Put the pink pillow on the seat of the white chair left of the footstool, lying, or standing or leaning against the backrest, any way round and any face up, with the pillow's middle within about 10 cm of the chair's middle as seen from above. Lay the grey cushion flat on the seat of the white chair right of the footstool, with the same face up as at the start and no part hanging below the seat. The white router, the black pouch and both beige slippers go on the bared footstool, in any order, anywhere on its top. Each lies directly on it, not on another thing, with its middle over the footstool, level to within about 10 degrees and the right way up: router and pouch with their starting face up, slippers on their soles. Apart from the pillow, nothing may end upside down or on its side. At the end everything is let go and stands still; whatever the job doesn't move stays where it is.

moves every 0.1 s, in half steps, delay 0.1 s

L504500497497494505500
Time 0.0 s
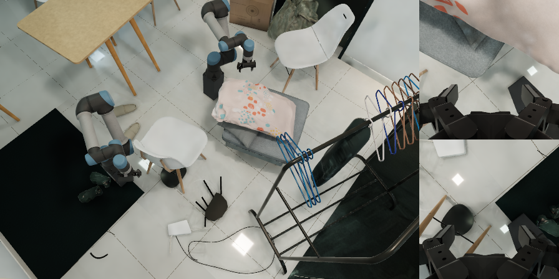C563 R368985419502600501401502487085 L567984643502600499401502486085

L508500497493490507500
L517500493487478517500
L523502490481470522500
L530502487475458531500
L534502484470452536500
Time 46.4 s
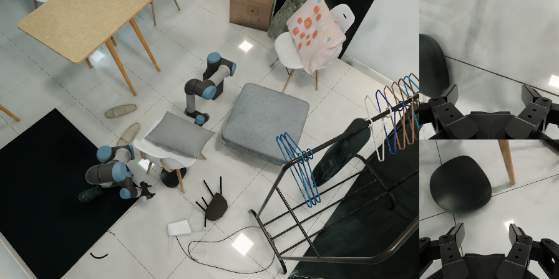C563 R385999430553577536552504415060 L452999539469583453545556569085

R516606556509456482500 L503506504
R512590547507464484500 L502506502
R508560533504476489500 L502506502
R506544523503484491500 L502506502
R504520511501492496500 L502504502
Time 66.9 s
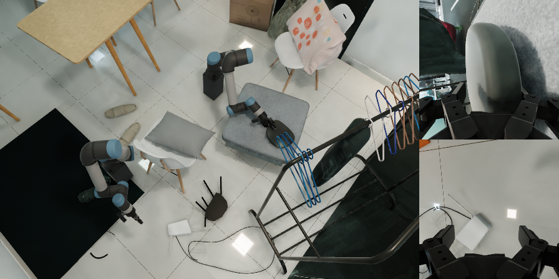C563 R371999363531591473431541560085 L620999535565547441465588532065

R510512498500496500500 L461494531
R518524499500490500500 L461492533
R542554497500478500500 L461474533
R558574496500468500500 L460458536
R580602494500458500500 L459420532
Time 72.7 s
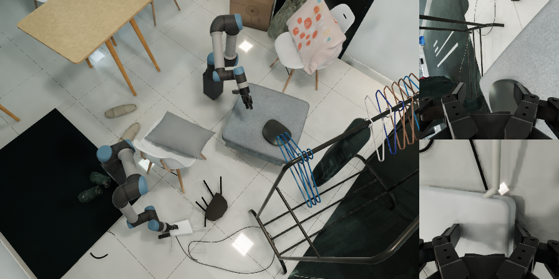C563 R426999360540591507410541483070 L569975549531564430474577559065

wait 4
R494496501502500498490
R490490500503500495490
R486482498503500491490
R483480497502500489460
R481476495502500487460
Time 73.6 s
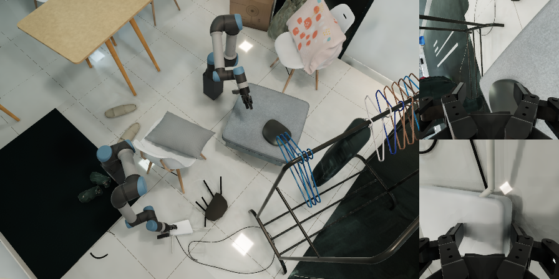C563 R425999360544590508412545484059 L569975549531564430474577559065

R481476495503500485460
R483476495503502483460
R485480495503502481460
R487482494502500479460
R489484494502500477460
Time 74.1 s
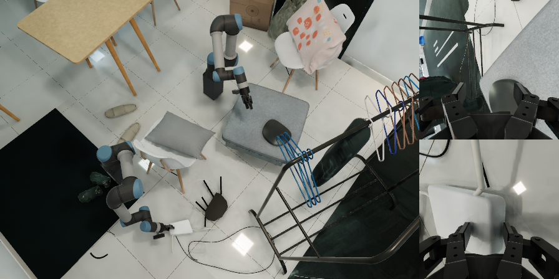C563 R422999360555583510418556485042 L569975549531564430474577559065

R489486496504500477460
R489488496504500477461
R487486498504500477463
R487484498504500477465
R486468498506502477466
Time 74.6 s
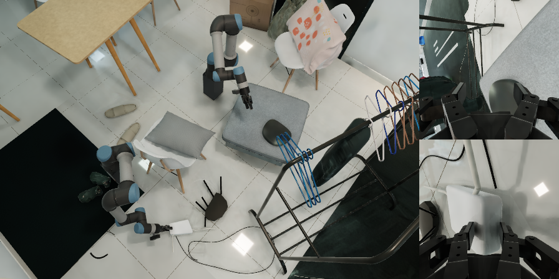C563 R420999359569571513430570487033 L569975549531564430474577559065

R481454495506502475467
R475446494502514477469
R472448491501524482470
R472452491500534486470
R470456491502534486470
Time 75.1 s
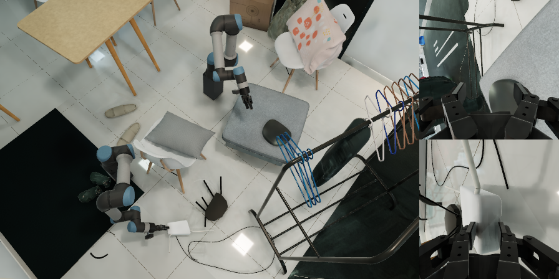C563 R415999358581559507441581495030 L569975549531564430474577559065

R475466494500528488490
R481474495501520492490
R491488497501510496490
R496496499
hold
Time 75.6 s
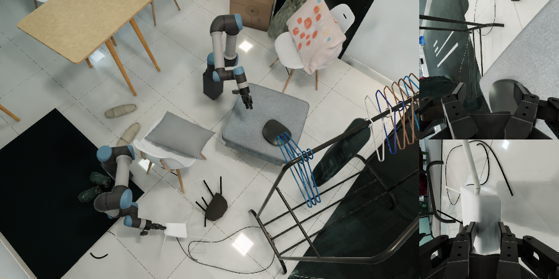C563 R411999357584553493447585504030 L569975549531564430474577559065

hold
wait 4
R498486498500502500490 L500500500500500500520
R495472497500504500490 L500500500500500500520
R491442495498510498490 L500500500500500500518
R488420492498516498490 L500500500500500500506
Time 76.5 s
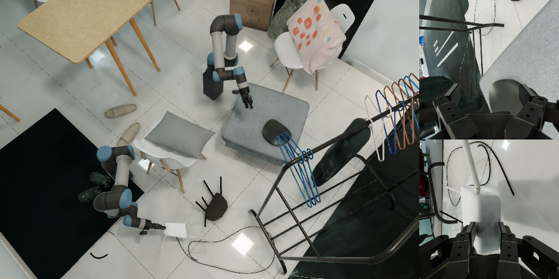C563 R410999357584553492447585506030 L569975549531564430474577559081

R484384489498522498490
R481364485498526498490
R477336484498530498490
R475322484498534498490
R475310484498536498490
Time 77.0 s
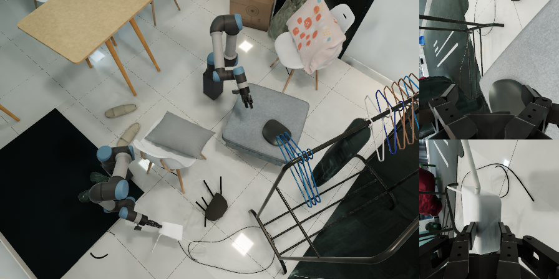C563 R406999355582551476451586515030 L569975549531564430474577559084

R475310486498536498490
R480308491498532498490
R485310497498528498490
R492310501497524496490
R497310505497522496490
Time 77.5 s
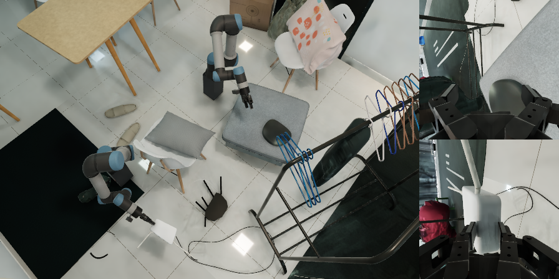C563 R402999352574550455457587526029 L569975549531564430474577559084

R502310512498518498490
R507310517498514498490
R514310522498510498490
R519310525498508498490
R526310530
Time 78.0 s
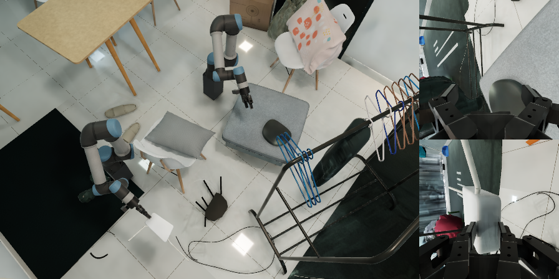C563 R402988355569548446462588530029 L569975549531564430474577559084

R528312534
R533312537498498498490
R535314539495496497490
R536314542495494497490
R536314544
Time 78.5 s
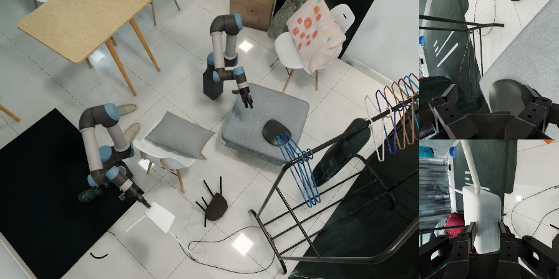C563 R409947362569547446463588529029 L569975549531564430474577559084

R541322558498494498490 L487490496498502498500
R547328569498494498490 L472482493496504499500
R556346598497488496490 L443460488489506498500
R561360617495488497490 L422446483483508497500
R566394645495484495490 L395426478479512496500
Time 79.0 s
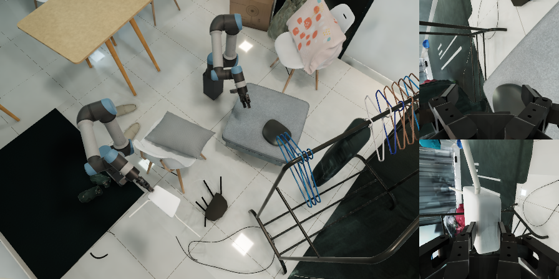C563 R420910377573545449463589526029 L563970547530561427476579556084

R570414656495484495490 L384420476477514496500
R570446670497480492490 L376414475475516496500
R569460675495480493490 L376412475473514497500
R560480680495480493490 L375412473475514494500
R554486681495480495490 L375412473475514494500
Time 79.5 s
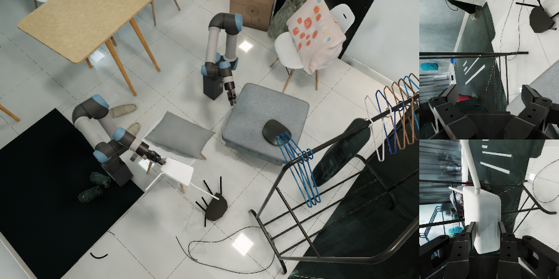C563 R436896413582540459464592519029 L536952541522545414484589542084

R543498685497478494490 L375412473475516494500
R537504686497478494490 L376410475475514496500
R525514687497478494490 L376410475475514496500
R516518684497478494490 L374412473475514496500
R505526668499478496490 L373414471475516494500
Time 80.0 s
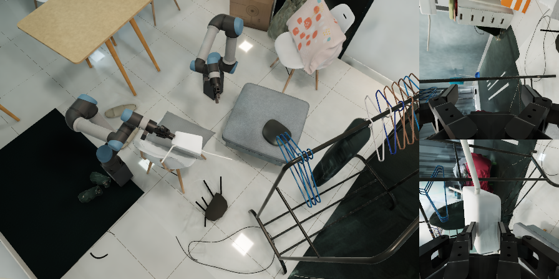C563 R445897454589536473465593510029 L508932536513526404492596525084

R499528657499480496490 L373414471475514494500
R494526631500484498490 L381420472477514496500
R492522619499486496490 L386426473477512496500
R493518590500488498490 L405440478481512497500
R495516578500490498490 L420450482485508497500
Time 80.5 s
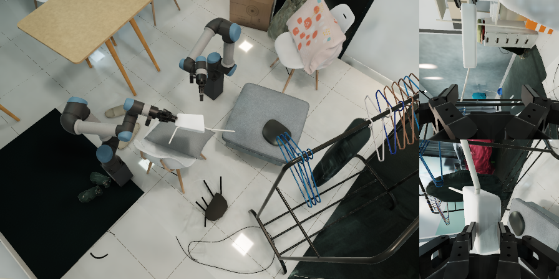C563 R446903486593534486466594506029 L481913530502507400497600507084

R497510553498494500490 L447466485491506497500
R497506539500496498490 L459476487493504497500
R497502519 L481492493
R497500509 L489500496
L497504496
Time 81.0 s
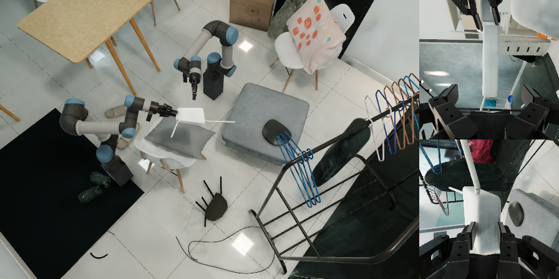C563 R445905496594533490467594504029 L470906528498500400498600500084

L499504496
L499504496
L500504498
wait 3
L499500484500500500475
L498498468500500500475
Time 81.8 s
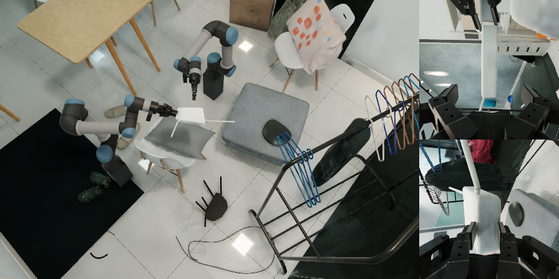C563 R445905496594533490467594504029 L470906528498500400498600500083

L498496431500500500478
L498496407500500498492
L498496397
L498498407
L499500423
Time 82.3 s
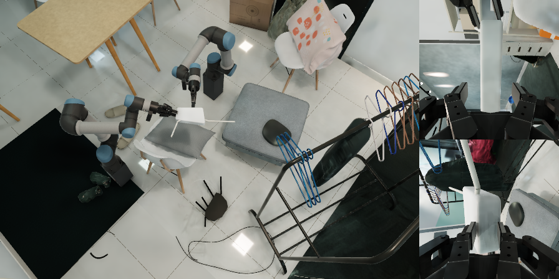C563 R445905496594533490467594504029 L470905511498500400499600500060

L500500433
L501500449
L501500459
L500500478
L500502490
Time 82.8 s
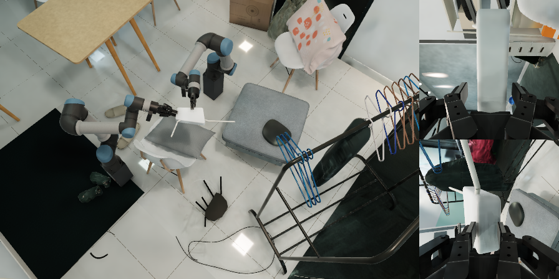C563 R445905496594533490467594504029 L469905498498500400499600500060

hold
hold
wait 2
L502500500500500500460
L500500500500500500460
L500500500500500500460
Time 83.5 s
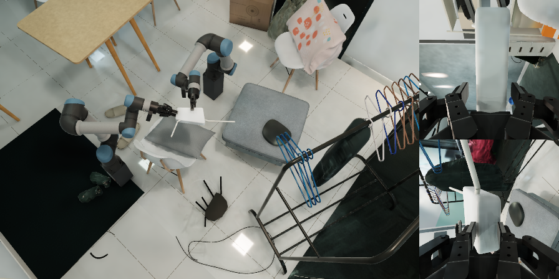C563 R445905496594533490467594504029 L470905498498500400499600500050

L500500500500500500460
L500500500500500500472
L500500500500500500473
L500500500500500500473
L500500500500500500473
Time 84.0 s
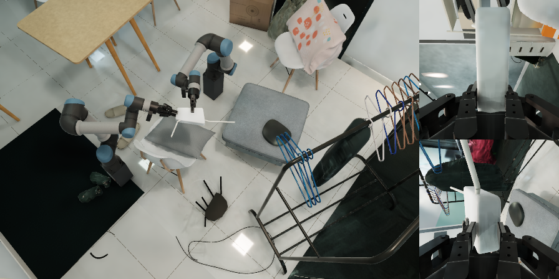C563 R445905496594533490467594504029 L470905498498500400499600500027

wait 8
R488496500500500500540
R478492502500500500540
R454482504500500500540
R438476507500500500540 L506498499
R432478506500500500535 L513508506502498500490
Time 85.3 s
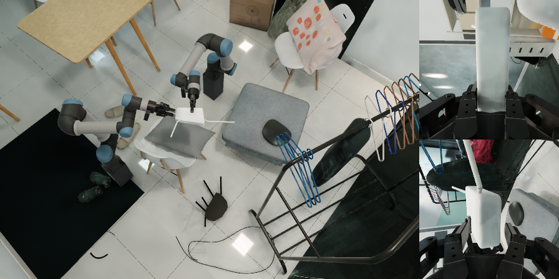C563 R440903496594533490467594504056 L469906498498500400499600500027

R440482506500500502522 L520516511502496502490
R456490504500500502510 L539534526504494501490
R470492503 L553540535504494501490
R486498500 L576560552509492503490
R496502501 L590570559509490503490
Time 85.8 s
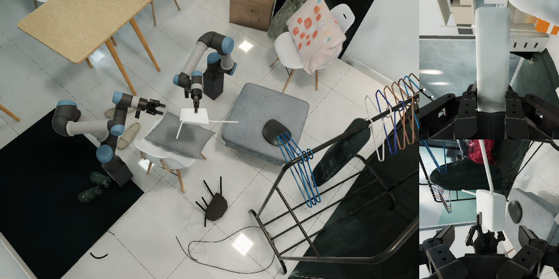C563 R429899498594533490467594504084 L476914502502504400499600504027

R502504500 L601580568511488504490
R502504500 L603582569509488503490
R502504500 L603584569511488504490
R502504500 L603584569511488502490
R502504500 L603584569511488504490
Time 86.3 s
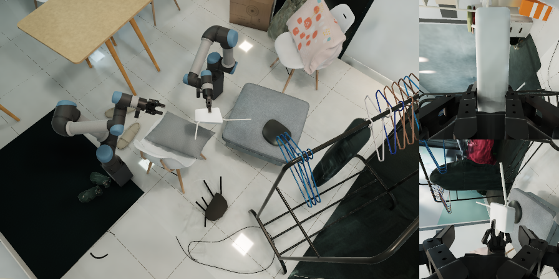C563 R428899498594533490467594504084 L499934515511514402497599514027

L603584569509488503490
L603586569509488505490
L603586569511488502490
L601586570511490504490
L601586570511490502490
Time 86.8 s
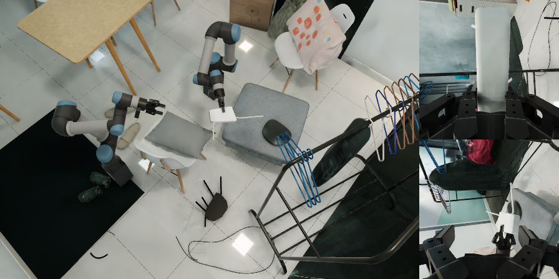C563 R429899498594533490467594504084 L522956530520523405494597523027

L601586568511490502490
L603586567511488502490
L603586567511488502490
L601588568511488504490
L594594563511490502490
